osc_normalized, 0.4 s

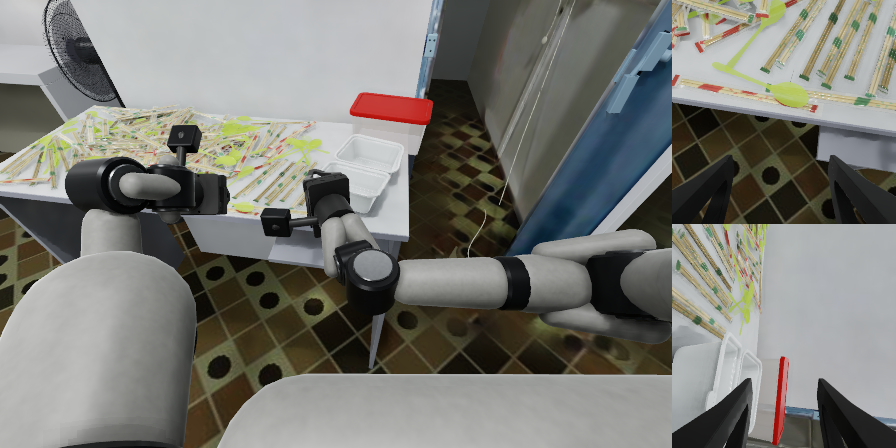R 500 100 168, 93 34 -15, 14 5 99, 39. L 500 301 136, 72 -1 -69, 0 -100 1, 59. Base. Camera 64 58 510, 70 1 -72, 1 -100 -1

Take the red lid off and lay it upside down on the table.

[0.000, 0.000, 0.000, 0.000, 0.000, 0.000, 0.12, 0.000, 0.000, 0.000, 0.000, 0.000, 0.000, -0.33, 0.128, -0.017, -0.026]
